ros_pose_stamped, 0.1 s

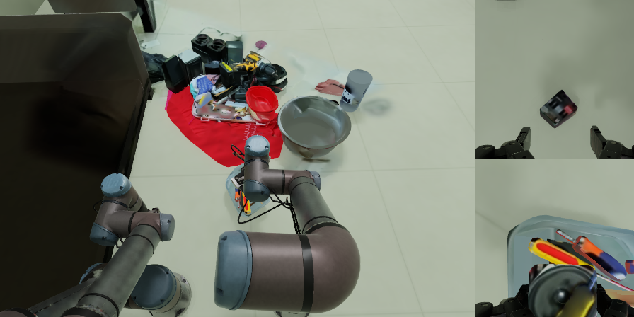R 367 -90 82, 0 0 -100, 83 55 0, 75. L 244 325 59, 0 0 -100, -15 99 0, 71. Camera -135 -47 1066, 56 2 -83, 1 -100 -2
right_pose: {position: {x: 0.3674, y: -0.0896, z: 0.0819}, orientation: {x: 0.473, y: 0.881, z: 0.000, w: 0.001}}
right_gripper: {position: 0.0750}
left_pose: {position: {x: 0.2444, y: 0.3249, z: 0.0591}, orientation: {x: -0.073, y: 0.997, z: 0.001, w: 0.002}}
left_gripper: {position: 0.0712}

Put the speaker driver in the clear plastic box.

right_pose: {position: {x: 0.3650, y: -0.0921, z: 0.0521}, orientation: {x: 0.472, y: 0.882, z: 0.000, w: 0.000}}
right_gripper: {position: 0.0345}
left_pose: {position: {x: 0.2442, y: 0.3250, z: 0.0588}, orientation: {x: -0.073, y: 0.997, z: 0.001, w: 0.002}}
left_gripper: {position: 0.0718}
